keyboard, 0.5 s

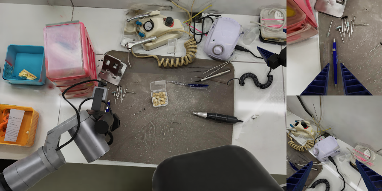R 398 874 400, -46 57 68, 82 0 57, 103. L -130 1030 190, 5 92 39, 99 0 -13, 27. Camera 1072, 0 97 25, 100 0 0

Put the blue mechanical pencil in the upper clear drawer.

L> a1 f8 s8 x4
